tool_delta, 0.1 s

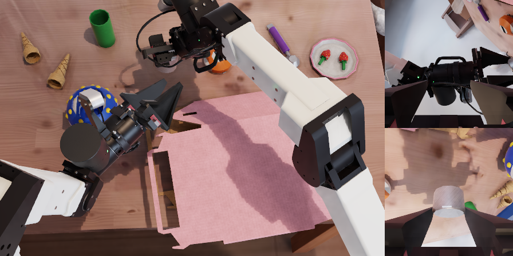R -48 797 499, -45 84 29, -86 -32 -40, 48. L -39 698 370, 69 -8 71, -43 74 51, 67. Camera 885, 0 92 39, 100 0 0

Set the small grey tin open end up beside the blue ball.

R507500481492509520490 L501500516503495480499
